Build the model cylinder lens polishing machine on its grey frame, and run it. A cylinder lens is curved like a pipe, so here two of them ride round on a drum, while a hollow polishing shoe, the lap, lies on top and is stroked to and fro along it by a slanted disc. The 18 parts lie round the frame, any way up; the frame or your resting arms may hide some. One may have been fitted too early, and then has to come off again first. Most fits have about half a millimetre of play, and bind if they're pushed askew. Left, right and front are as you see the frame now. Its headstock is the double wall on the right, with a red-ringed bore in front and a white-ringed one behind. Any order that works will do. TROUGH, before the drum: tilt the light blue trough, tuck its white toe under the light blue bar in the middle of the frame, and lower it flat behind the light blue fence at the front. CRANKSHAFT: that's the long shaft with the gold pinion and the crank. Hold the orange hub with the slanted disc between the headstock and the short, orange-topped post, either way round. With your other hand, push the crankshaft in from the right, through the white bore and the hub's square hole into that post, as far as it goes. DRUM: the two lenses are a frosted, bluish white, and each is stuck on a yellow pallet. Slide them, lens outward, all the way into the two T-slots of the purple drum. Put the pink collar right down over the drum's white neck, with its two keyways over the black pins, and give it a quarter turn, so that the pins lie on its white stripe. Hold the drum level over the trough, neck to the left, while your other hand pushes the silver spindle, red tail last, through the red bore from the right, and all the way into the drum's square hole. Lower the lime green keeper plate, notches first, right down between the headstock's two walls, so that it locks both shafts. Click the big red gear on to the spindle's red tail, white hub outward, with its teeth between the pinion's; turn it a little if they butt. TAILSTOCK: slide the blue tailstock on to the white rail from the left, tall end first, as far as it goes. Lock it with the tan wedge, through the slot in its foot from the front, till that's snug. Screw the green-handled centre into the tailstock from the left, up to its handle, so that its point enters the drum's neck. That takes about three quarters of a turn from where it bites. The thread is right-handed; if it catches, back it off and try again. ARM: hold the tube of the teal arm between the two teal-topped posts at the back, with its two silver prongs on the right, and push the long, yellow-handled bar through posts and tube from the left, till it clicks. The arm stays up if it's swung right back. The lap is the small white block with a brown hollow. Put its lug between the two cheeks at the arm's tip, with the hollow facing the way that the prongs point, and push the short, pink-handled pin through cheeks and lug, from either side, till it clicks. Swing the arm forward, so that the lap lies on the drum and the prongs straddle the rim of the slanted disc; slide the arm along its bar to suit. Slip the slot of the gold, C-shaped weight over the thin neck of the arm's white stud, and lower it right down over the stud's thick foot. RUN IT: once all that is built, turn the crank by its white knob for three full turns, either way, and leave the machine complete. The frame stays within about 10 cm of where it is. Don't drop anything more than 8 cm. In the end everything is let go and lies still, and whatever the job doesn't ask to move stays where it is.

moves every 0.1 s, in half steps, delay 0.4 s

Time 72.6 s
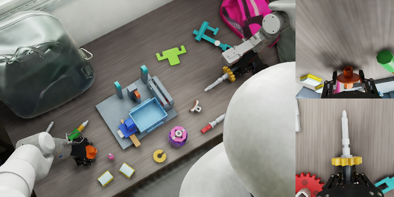C572 R576800374467592478444500583019e635677351 L452803304542590509480499598048e432676255

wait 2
R500474500 L500474500
R500446500 L500446500
R489444507509500508490 L506432510499496506490
R476456514517500515490 L516432521497492510490
R479470508517500515490 L522440522498494508490
R474478508517500515490 L529450529498492508490
R470484508519500516490 L539454537497490510490
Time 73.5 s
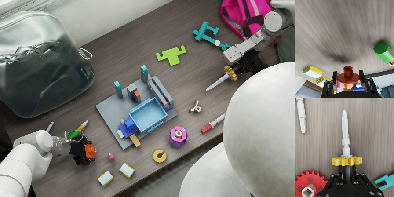C572 R575793374466592479443498582019e638675349 L453795305540591509478500598048e431671253

R466486506520500517490 L547452542497492510490
R467490504519500516490 L549460547496492511490
R466494503519500516490 L552470549496492511490
R465496505519500516490 L555474548497492510490
R467500501519498516490 L555480548497492510490
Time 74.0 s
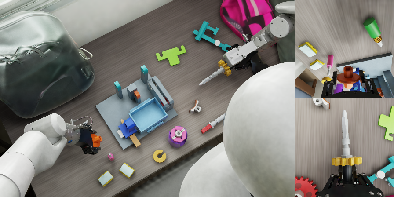C572 R568788376454588494445476580019e643672346 L461783312531595508470502595048e431663254

R468502502519498516490 L556486551496492511490
R466504499518498517490 L559490550496492511490
R466504499518498517490 L557494549496492511490
R467506497517498515490 L557498549496492511490
R466506499517500515490 L559500550496492511490
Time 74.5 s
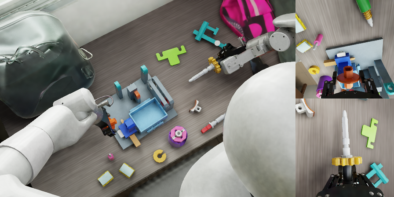C572 R559787378441580509449455573019e644674345 L473777324520598506461502592048e435661266

R467508501519500516490 L559504550496492511490
R469510501520498514490 L556508551497492510490
R470510499518498513490 L553510547497490510490
R480508498509498508490e494524499 L534506529497494505490
R481508501509500508490e492526498 L530508524497496505490
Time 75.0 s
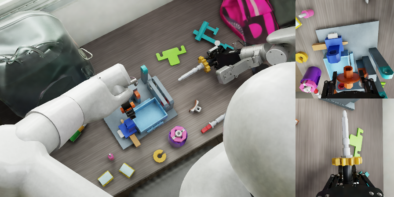C572 R550787379430568522458435563019e642678346 L487776337509600503453501588048e445664281

R478504506512500512490 L524512526496494507490
R477506500513498510490 L534512525497496505490e546506536
R480504502511500509490 L524510519498496503490e538500527
R484502504509500508490 L513506517500498504490
R484502504508500507490 L506504510
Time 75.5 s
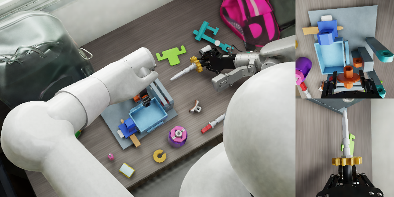C572 R544789380423557529464424554019e639684347 L496778345502600501447501585048e455669292

R484500504508500507490
R485500503508500507490
R486502504509500505490
R485502505510500506490
R484500504509500508490
